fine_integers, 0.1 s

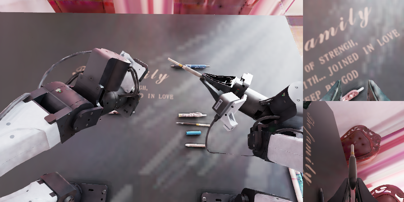R 302 -123 174, 54 84 -1, 40 -25 88, 9. L 283 79 120, 56 -21 -80, -48 -87 -11, 29. Camera 59 -11 557, 41 6 -91, 7 -100 -3
30169,-12280,17421,11081,18951,21755,917,28284,7927,11969,28226,-7853,9709,2946

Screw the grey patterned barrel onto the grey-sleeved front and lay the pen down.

30351,-12367,17511,8163,19163,20322,0,27093,9664,11038,28511,-11446,7661,3016
